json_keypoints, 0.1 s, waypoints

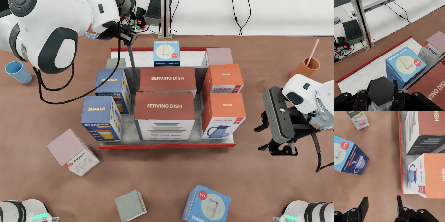R 216 -267 362, -1 27 -96, 100 3 0, 52. L 556 129 416, 54 -39 -75, -58 -81 0, 35. Camera 23 10 926, 44 -1 -90, 0 -100 2
{"right": {"points": [216.5, -299.6, 477.2, 179.4, -268.0, 361.7, 251.8, -265.9, 361.7]}, "left": {"points": [491.5, 176.2, 505.6, 540.0, 106.8, 416.2, 572.3, 151.7, 416.0]}}

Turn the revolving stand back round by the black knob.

{"right": {"points": [217.1, -299.7, 477.2, 179.6, -268.0, 361.9, 251.7, -265.9, 361.6]}, "left": {"points": [453.2, 170.3, 500.7, 512.3, 115.2, 411.4, 524.1, 131.6, 411.3]}}
